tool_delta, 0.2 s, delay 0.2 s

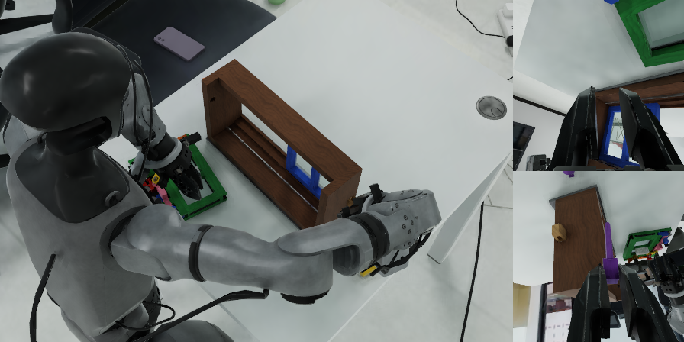R 142 868 487, -36 82 45, -87 -13 -47, 12. L -103 954 584, 50 83 -24, 8 23 97, 20. Camera 1054, 0 84 55, 100 0 0

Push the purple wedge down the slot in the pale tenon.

R488457486513497464488 L500500500500500500499
